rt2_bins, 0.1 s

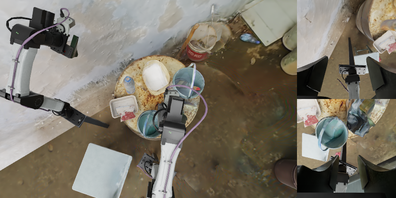R 235 -216 363, 34 20 -92, 50 -87 0, 42. L 277 357 401, 45 1 -89, 2 -100 0, 87. Camera 113 -195 1194, 19 12 -98, 51 -86 -1

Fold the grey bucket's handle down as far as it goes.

0 121 148 119 125 125 150 220 128 128 128 128 128 128 0
